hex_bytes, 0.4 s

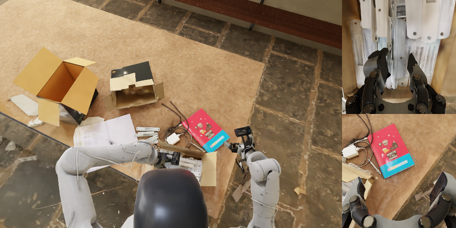R 347 971 387, -20 60 78, 97 1 24, 121. L 4 1150 295, 50 87 -4, -15 4 -99, 32. Camera 1225, 2 88 48, 100 -2 0

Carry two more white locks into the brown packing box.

8008008008008008000006FD7A348E7FC7FC7FCB92
